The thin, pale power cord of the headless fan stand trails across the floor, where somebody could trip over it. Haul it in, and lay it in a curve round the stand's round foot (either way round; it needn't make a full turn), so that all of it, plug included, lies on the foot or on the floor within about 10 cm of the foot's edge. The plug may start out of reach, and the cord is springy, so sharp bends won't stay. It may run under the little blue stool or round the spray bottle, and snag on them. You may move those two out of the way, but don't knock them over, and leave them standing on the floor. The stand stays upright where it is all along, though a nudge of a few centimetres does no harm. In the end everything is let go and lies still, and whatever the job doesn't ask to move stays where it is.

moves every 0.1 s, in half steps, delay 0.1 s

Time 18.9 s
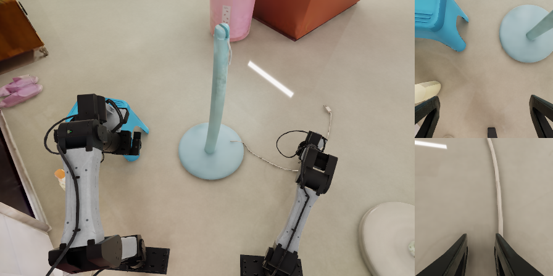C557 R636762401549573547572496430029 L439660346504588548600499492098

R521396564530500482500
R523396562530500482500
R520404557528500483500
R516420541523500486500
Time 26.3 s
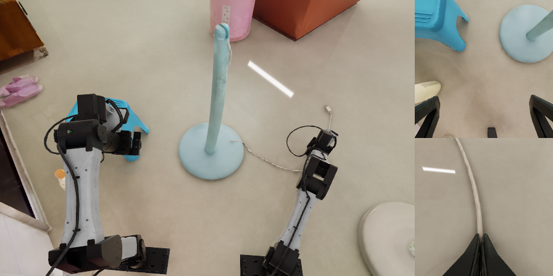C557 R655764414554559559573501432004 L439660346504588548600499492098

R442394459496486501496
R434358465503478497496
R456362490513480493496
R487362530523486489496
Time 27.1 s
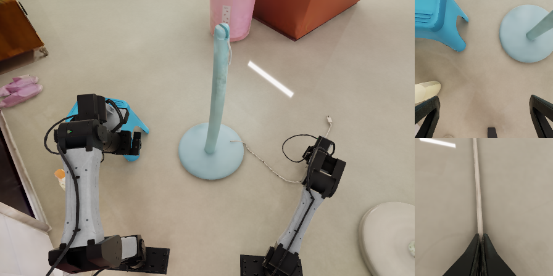C557 R642763398544573552578497438004 L439660346504588548600499492098

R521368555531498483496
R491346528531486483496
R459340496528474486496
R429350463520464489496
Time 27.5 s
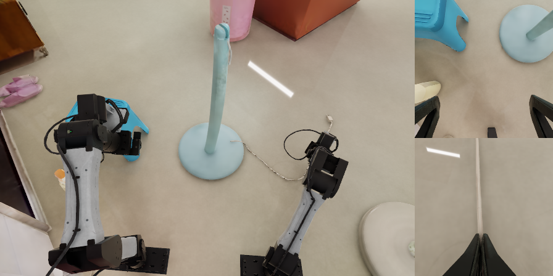C557 R642751400545567559580499440004 L439660346504588548600499492098

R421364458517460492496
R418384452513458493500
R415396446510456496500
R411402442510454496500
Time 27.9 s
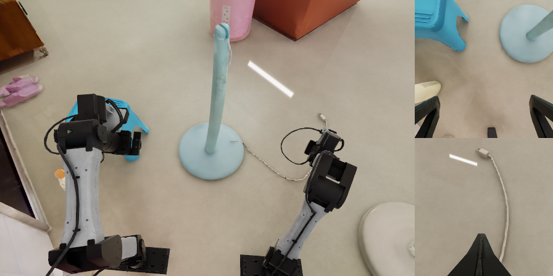C557 R629730392534562571590501457000 L439660346504588548600499492098

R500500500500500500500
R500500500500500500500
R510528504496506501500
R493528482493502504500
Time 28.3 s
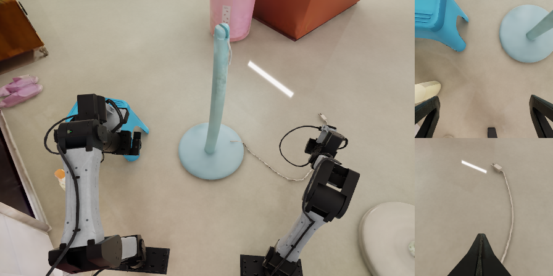C557 R624721390528558577594500466000 L439660346504588548600499492098

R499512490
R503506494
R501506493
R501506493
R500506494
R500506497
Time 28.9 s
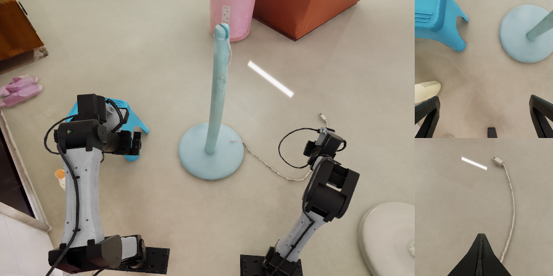C557 R623723389528559576594500466000 L439660346504588548600499492098

R500504497
R501502496
R511518497493506504514
R521532501489510508508
R537554506482516513509
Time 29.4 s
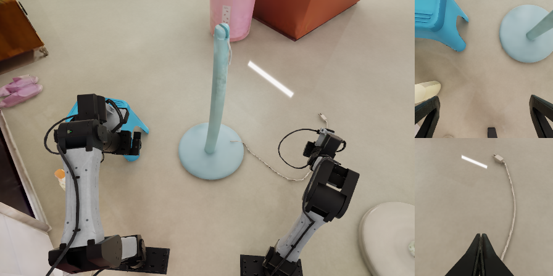C557 R623724388527561575594501465006 L439660346504588548600499492098

R551574511476522516500
R548584503473520516500
R545600494467522518506
R545602492466524520506
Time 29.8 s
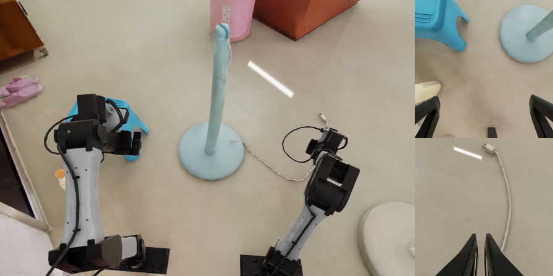C557 R629730391530568567590503457012 L439660346504588548600499492098

R542588494470522518500
R542594492469522520507
R542600486465524521507
R538592487469520520500
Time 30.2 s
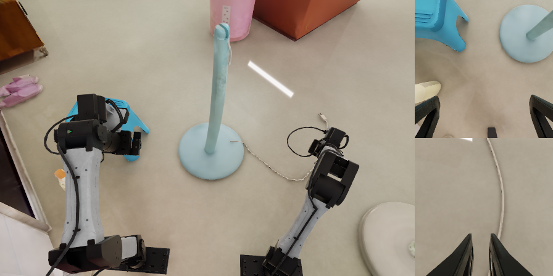C557 R636740393531578555585503448021 L439660346504588548600499492098

R537600483466522520506
R534604477465522521506
R533598482466522520500
R521596473470518518500
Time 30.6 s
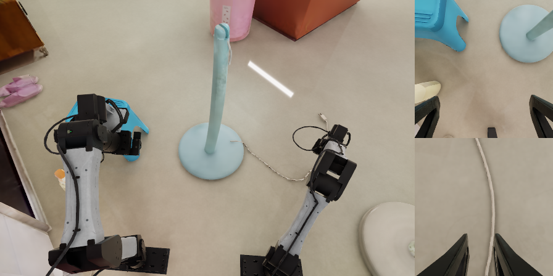C557 R644749395530585543580503439028 L439660346504588548600499492098

R510592467475514517500
R504584470477510514500
R506574477480508511500
R504566482484506510500
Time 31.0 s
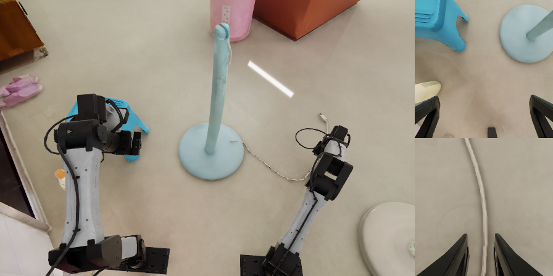C557 R647758394527590534576502434028 L439660346504588548600499492098

R503554480487506507500
R500552477489504506500
R501552482490504504500
R503554486492502503500
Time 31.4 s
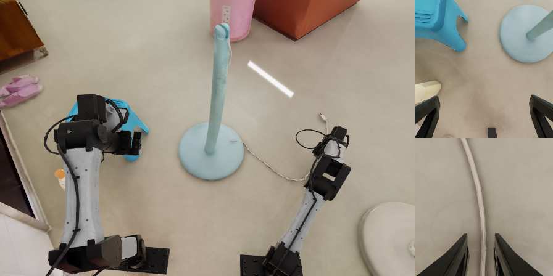C557 R647761394526591531574501433028 L439660346504588548600499492098

R503558486493502504500
R501558484493502504500
R501550487493502504500
R503540489494502503500
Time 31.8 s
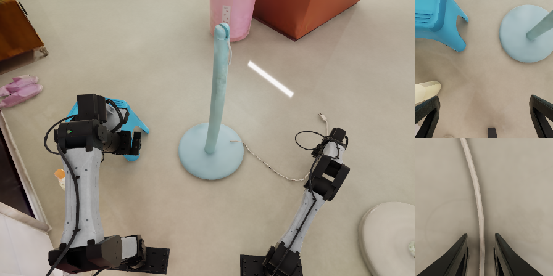C557 R647764393526592530574501433028 L439660346504588548600499492098

R503534492
R501534487494502503500
R500534489494502503500
R501534487494502503500
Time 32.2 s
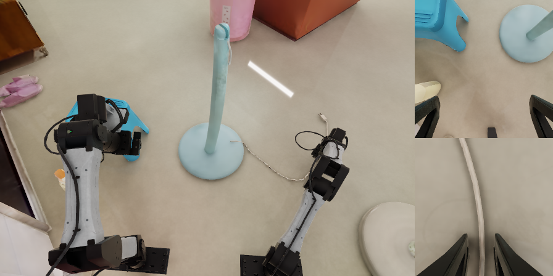C557 R647765393526592530574501433028 L439660346504588548600499492098

R500532486494502503500
R499530487494502503500
R497528486494500503500
R496528484494500503500
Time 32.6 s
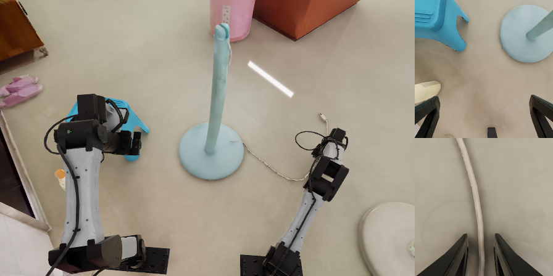C557 R648765394527592530574501433028 L439660346504588548600499492098

R494528483493500504500
R493528484493500504500
R493528484493500504500
R493528484493500504500
R494526486494500503500
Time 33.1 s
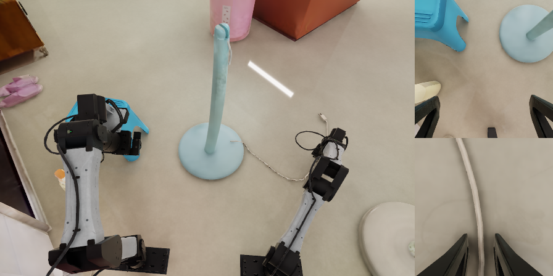C557 R648765394527592530574501433028 L439660346504588548600499492098

R494526486494500503500
R493528484493500504500
R494528486494500503471
R494528486494500503471
R493528484493500504489
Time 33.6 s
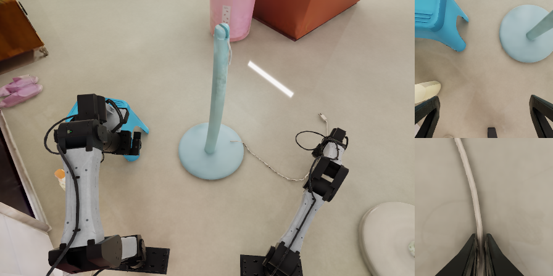C557 R648765394527591531574501432004 L439660346504588548600499492098

R492528483493500504500
R492528483493500504500
R492528483493500504500
R492528483493500504496
R492528483493500504496
R492528483493500504496
R492528483493500504496
R492528483493500504496
R492528483493500504496
R492528483493500504496
R492528483493500504496
R492528483493500504496
R492528483493500504496
R492528483493500504496
R489516480493500504496
R484506479493500504496
R475476472493498504496
R465446465493496504496
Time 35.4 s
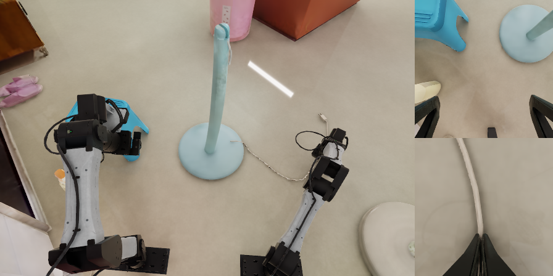C557 R648765394527591531574501432004 L439660346504588548600499492098

R446410452494488503496
R435372452499480501496
R431336465508466494496
R460340506520470489496
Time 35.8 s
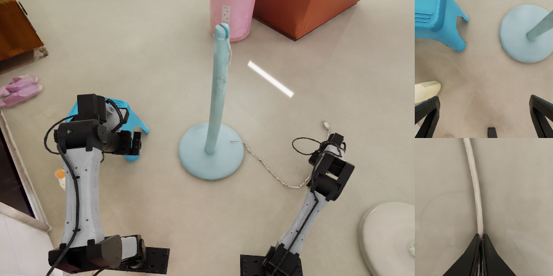C557 R639763381521595522576499435004 L439660346504588548600499492098

R487356538525478486496
R480350540531472486496
R450340513530462487496
R455348511527466490496
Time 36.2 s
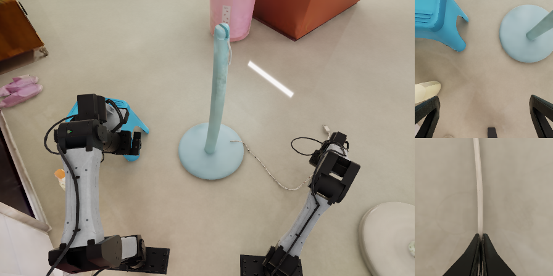C557 R634753376519595525582499442004 L439660346504588548600499492098

R480356537530474487496
R475348537533468484496
R445342510530460487496
R448350507528464489496
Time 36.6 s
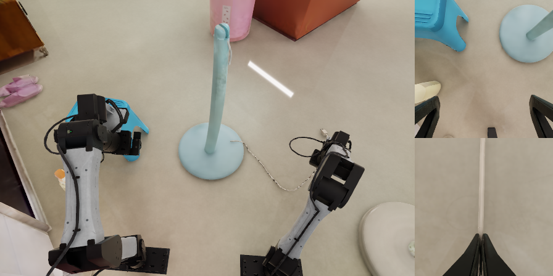C557 R629743373517594531588500452004 L439660346504588548600499492098

R467362527530472487496
R459358524531466489496
R432352500530458493496
R438360500527462493496
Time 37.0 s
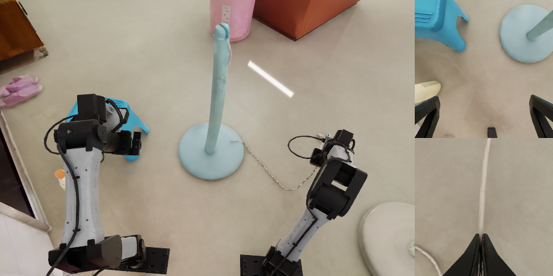C557 R624732370514592538593501463004 L439660346504588548600499492098

R432332500534458492496
R450364513530466490496
R431362493528458494496
R419348484531452494496
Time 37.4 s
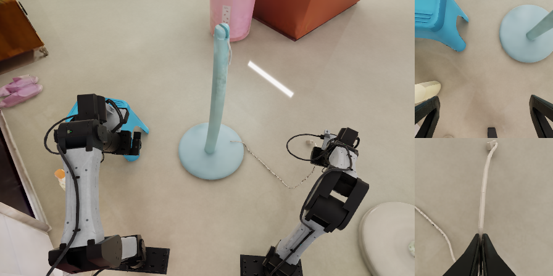C557 R618718368509588546597503476004 L439660346504588548600499492098

R428364487528460494496
R428352487531458494496
R425356484531456494496
R428370482528460494496
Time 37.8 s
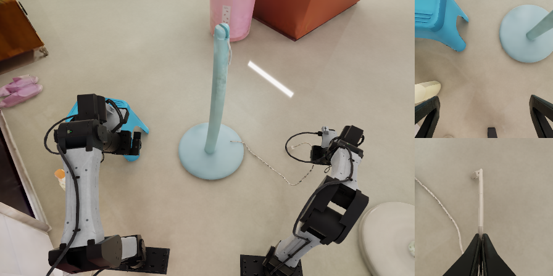C557 R610706365501585553600504493004 L439660346504588548600499492098

R436374487528464494496
R453394496527474493496
R466414503523482494496
R475422506523486494496
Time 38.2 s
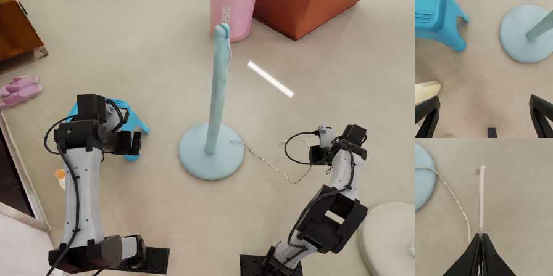C557 R603699362493583555600505505004 L439660346504588548600499492098

R479422507521488493496
R480422508523490492496
R483422508523490492496
R484424510523492492496
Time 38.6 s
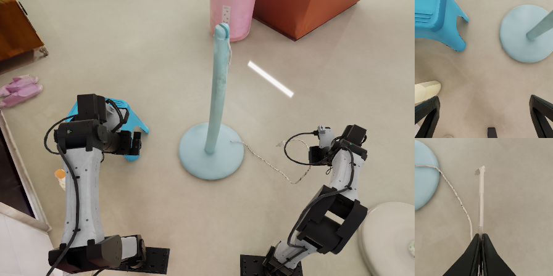C557 R602698362491582556600506507004 L439660346504588548600499492098

R490438507518494493496
R494464506510498496496
R497490503
R501506501
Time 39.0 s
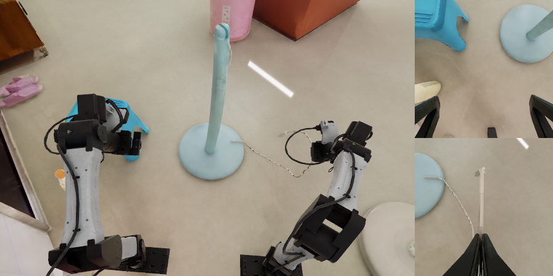C557 R601688363492577563599502510004 L439660346504588548600499492098

R500508500
R500508500
R500508500
R500508500
